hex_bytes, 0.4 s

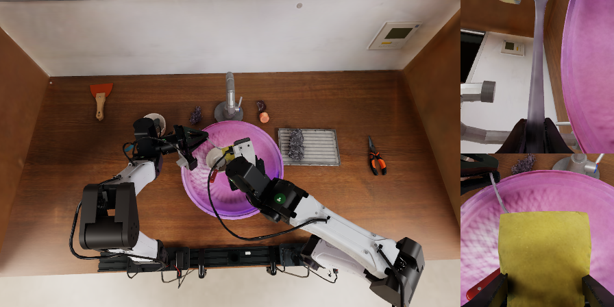R 29 693 241, -27 67 69, 94 3 34, 44. L -74 728 338, 94 12 31, -5 97 -22, 12. Camera 915, 1 93 36, 100 -1 0

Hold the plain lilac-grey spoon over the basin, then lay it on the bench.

9697B39807F77F27EAA3D8018017FF8017F9806FFF
